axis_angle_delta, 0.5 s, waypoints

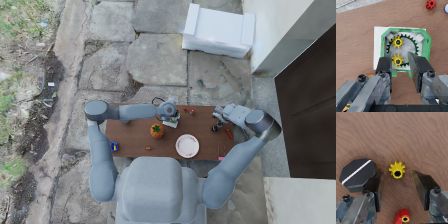R 430 -407 173, 0 0 -100, 80 -60 0, 38. L 457 -42 320, 25 -7 -97, -23 -97 1, 21. Camera 70 -38 1529, 31 1 -95, 3 -100 0

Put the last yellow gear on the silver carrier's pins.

right position: 0.1 0.1 0.0; rotation: 0.74 -0.67 0.00 0.1; gripper: 0.0
left position: 0.0 0.0 0.0; rotation: -0.52 -0.80 0.31 0.1; gripper: 2.1
